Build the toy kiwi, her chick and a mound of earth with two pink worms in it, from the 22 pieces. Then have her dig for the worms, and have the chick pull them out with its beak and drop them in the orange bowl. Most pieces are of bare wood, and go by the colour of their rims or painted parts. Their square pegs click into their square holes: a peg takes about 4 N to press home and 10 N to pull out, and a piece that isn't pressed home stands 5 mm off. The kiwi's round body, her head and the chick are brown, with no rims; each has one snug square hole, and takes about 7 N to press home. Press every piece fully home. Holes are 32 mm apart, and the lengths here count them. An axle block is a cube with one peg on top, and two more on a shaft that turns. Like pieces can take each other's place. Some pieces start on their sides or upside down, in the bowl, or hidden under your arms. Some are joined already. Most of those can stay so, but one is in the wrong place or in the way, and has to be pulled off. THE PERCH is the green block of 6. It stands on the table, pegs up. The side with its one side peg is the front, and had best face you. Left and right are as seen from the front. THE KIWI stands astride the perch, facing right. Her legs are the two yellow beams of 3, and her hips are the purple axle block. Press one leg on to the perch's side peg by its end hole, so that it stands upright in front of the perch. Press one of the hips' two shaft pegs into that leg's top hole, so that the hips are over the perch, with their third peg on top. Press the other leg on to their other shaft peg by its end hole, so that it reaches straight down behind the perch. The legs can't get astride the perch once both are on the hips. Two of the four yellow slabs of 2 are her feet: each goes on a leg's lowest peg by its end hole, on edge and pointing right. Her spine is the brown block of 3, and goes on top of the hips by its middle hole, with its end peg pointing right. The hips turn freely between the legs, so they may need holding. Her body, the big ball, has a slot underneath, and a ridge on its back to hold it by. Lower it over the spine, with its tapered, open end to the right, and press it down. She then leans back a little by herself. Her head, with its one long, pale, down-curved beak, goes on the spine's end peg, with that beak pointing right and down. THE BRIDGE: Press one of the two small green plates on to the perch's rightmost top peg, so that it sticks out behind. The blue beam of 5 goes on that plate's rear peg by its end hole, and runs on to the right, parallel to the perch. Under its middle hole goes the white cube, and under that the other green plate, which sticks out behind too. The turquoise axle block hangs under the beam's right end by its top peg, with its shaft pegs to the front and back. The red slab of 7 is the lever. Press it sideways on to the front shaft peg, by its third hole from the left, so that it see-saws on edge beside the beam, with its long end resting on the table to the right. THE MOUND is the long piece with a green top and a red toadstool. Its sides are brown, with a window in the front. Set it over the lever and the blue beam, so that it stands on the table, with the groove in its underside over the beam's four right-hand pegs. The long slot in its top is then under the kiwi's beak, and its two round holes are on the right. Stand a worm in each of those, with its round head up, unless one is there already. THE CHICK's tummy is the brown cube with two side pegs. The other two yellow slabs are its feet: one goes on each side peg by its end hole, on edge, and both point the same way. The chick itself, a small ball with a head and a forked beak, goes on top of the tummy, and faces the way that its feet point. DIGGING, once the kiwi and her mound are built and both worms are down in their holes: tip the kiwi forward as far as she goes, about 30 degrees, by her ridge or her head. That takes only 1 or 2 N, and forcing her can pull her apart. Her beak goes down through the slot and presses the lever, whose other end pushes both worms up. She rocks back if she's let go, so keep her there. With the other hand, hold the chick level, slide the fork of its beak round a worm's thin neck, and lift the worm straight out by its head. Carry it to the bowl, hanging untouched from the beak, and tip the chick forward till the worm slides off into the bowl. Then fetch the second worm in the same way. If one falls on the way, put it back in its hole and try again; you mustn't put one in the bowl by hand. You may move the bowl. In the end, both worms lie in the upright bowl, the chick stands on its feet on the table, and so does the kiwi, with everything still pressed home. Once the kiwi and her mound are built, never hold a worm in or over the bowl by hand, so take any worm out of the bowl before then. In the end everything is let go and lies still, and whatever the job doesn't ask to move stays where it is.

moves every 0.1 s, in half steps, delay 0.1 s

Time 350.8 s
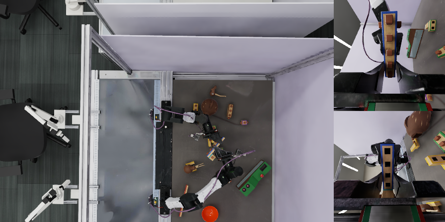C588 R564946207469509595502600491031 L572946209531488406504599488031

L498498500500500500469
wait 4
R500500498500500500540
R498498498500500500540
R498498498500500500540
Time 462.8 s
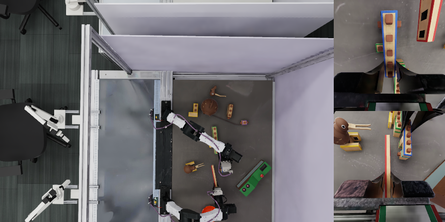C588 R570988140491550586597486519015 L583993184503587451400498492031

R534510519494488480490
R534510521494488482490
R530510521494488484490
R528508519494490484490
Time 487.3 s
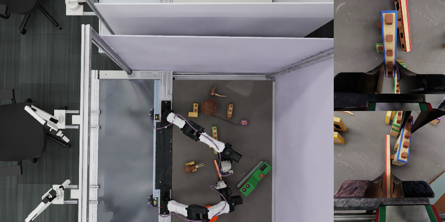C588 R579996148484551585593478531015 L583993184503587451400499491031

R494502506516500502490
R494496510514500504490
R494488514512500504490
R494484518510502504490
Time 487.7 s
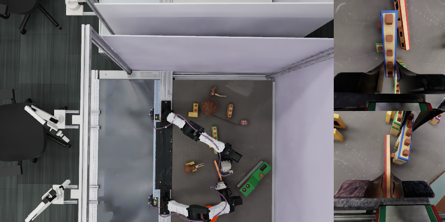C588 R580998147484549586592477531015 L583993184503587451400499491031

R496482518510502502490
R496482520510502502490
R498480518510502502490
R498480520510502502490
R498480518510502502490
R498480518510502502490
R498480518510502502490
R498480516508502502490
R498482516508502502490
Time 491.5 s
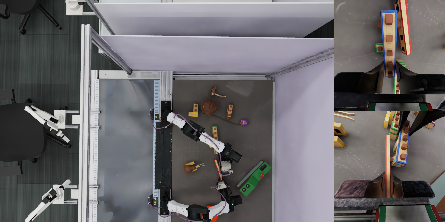C588 R579996150484545588593478528015 L583993185503587452400499491031

R516470516510508498490 L468516499502506514490
R516470516510510498490 L468516499502506514490
R516470516510510500490 L468516499502506514490
R516472514510512500490 L466516499502506514490
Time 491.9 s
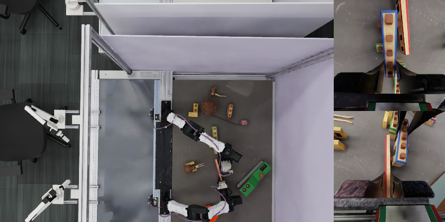C588 R579996150486545588595483524015 L583993185503587452400499491031

R518472514510512502490 L464514499502506514490
R518476512510512502490 L464514499502506516490
R520478510508512502490 L462514499502506516490
R520480508506512500490 L460512499502506516490
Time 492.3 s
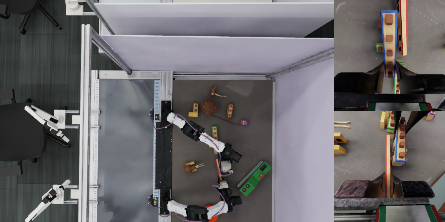C588 R579995150488545589598489519015 L583993185503587452400499491031

R520482504506512500490 L460512499502506518490
R522484502504510498490 L458512499500508518490
R522486500504510498490 L456510499500508518490
R524488500502510496490 L456510499500508518490
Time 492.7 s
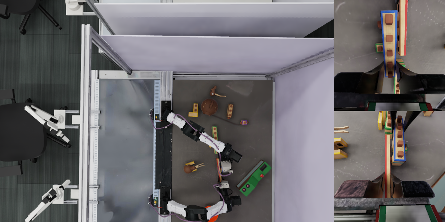C588 R579995150490544589599495513015 L583993185503587452400499491031

R526490498502508494490 L454510499500508520490
R536488495506506486490 L438512497500510526490
R548488495510504480490 L422514495501512532490
R558484493513504472490 L406514496501516538490
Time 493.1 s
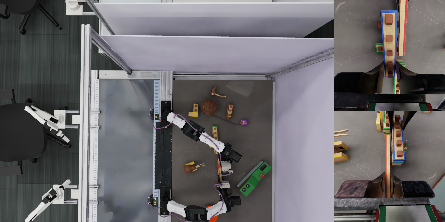C588 R579995150491544589599499510015 L583993185503587452400499491031

R568482495515502466490 L390516494501518544490
R570478497509502466490 L390516494501518544490
R570476497501504466490 L392514494501518544490
R572474497495504466490 L392516494501518544490
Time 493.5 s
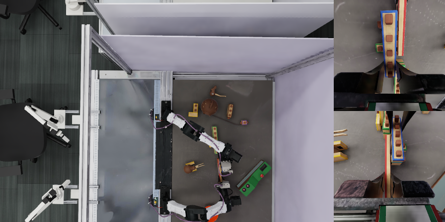C588 R579995150492544589599498510015 L583993185503587452400499491031

R574470497489504464490 L394516494501518542490
R572472497491502462490 L394514494501516542490
R574472493493502460490 L394514494501516542490
R570476491501502462490 L394516494501516542490
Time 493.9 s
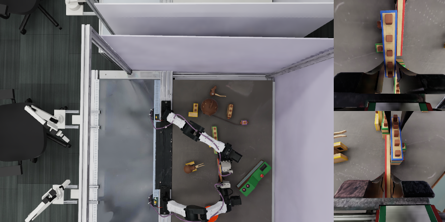C588 R579995150492544589600500509015 L583993185503588452400498492031

R568480491507500464490 L394514494501516542490
R554482493505500472490 L418512496501512534490
R542486499504500478490 L436512497500510526490
R532488499504498482490 L450510499500508522490
R528490499502498484490 L456510499500506520490
R524492500502500488490 L466508501500504516490
R520494498502500492490 L472506501500504512490
R516494498502500494490 L480506502500502510490
R512496498 L484504502500500508490
R508496498502500496490 L490504502500500506490
R506498498502500498490 L496502502500498504490
R502498500502498500490 L502502504500498502490
R500498500502498502490 L502500502
L502500500
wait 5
R504500500
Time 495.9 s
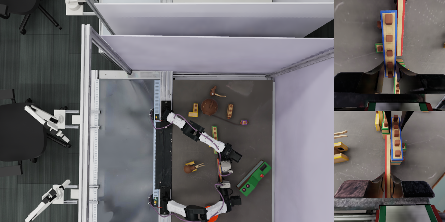C588 R579995150492544589600500509015 L583993185502588452400498492031

hold
hold
hold
hold
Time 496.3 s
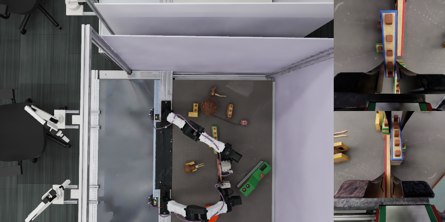C588 R579995150491544589600500510015 L583993185502588452400498492031

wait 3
R502504496498502500490 L502498498500500500490
R502510494496502500490 L502494496
R502516492492502500490 L502492494498500500490
R500520490490502502490 L502490494
R500526486488502502490 L502486494496500498490
R500526486488502502490 L502486494
R500526488488502502490 L502486494
R500526488488502502490 L502486494
R500526488488502502490 L502486494
R500526488488502502490 L502486494
R500526488488502502490 L502486494
R500526488488502502490 L502488494
R500524488488502502490 L504488494
R498524488488502502490 L504488496
R498524488488502502490 L504488496
R498524488488502502490 L504488496
R498524488488500502490 L504488496
R498524488488500502490 L504488496
R498524488488502502490 L504488496
R498524488488502500490 L504488494
R498524488488500502490 L502488494
R498524488488500502490 L504488496
R498524488488502502490 L504488496
R500524488488502500490 L504488496
R500524488488502500490 L504488496
R498524488488502502490 L504488496
R498524488488502502490 L504488496
R498524488488500502490 L504488496
R498524488488502502490 L504488496
R498524488488502502490 L504488496
R498512494494500500537 L502494498498500500519
R500498500500500500537 L500500498500500500519
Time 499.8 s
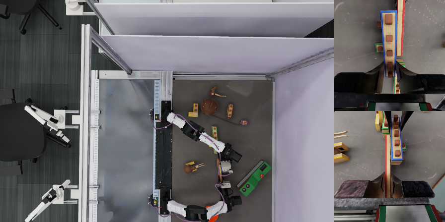C588 R579995150491544589600501510016 L583993185502588452400498492031

R500500500500500500534 L500500498500500500518
L502498496
L504498498
L506498498
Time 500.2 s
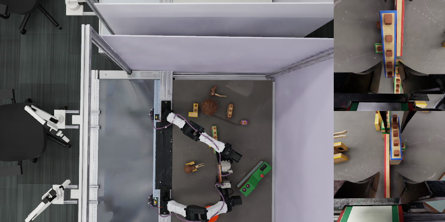C588 R580995150491544589600500510051 L582993185501588452400497492048

R498500500 L506498498
L506498496
R500492494 L504490500
R500484488 L504480506
R500466478 L506462516
R497454466 L506444524498498496500
R493442452 L519428532498490494500
R489434442 L533418539498484490500
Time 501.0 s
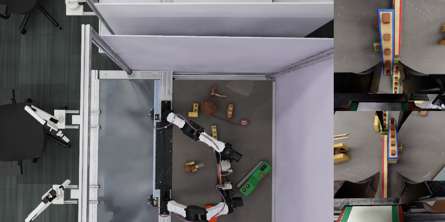C588 R582991148492544589600499509051 L580991188499589454401494491048

R479432444496498504500 L551426537498472486500
R469430449496496504500 L561442539498464484500
R455428473490492498500 L565466539498454484500
R446424493486490492500 L573482539498450484500
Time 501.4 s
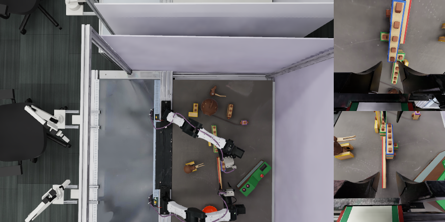C588 R583982140494544590600497508051 L584984195505590458402496479048

R436418517482488480500 L575488535496450482500
R433412531477488472500 L575494531494452480500
R429428539477488472500 L564496523494458480500
R435444541477492472500 L564494521492460478500
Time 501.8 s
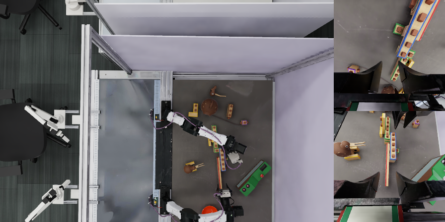C588 R575967145494549587598485515051 L591985204517592464410499456048

R441458535479496472500 L566490521492460476500
R447466529480500474500 L566486521490462476500
R447458531483504470500 L568484523490460476500
R449454531487506466500 L568484525490460474500
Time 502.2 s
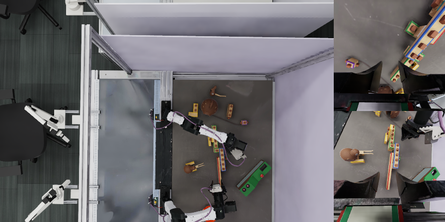C588 R566958152497553584594473520051 L595987209525592469419502441048

R450458525489508466500 L566486523490462474500
R452454523493510464500 L564484525490462474500
R452456521497512464500 L569482527490460474500
R456462519499512468500 L567480527490462474500
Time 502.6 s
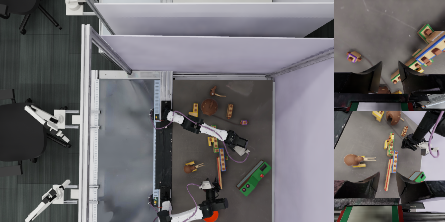C588 R557951157504554584589460521051 L599988213532591474429505429048

R458460519503516466500 L569480533487456472500
R464456521507520462500 L569482539487452470500
R486470524507530464500 L571482545485448468500
R513474528507538464500 L577478549485446464500
